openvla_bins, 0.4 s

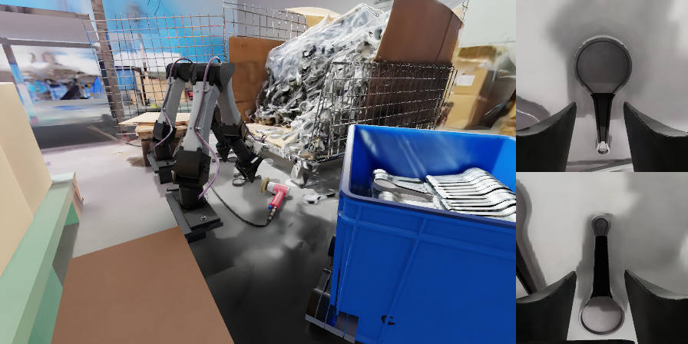R -39 23 1012, 44 68 58, 54 32 -78, 54. L -179 -78 1249, 40 81 42, 17 38 -91, 53. Camera 438, 0 -92 -39

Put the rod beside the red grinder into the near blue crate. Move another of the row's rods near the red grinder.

128 128 128 128 127 127 35 128 128 129 128 127 127 33
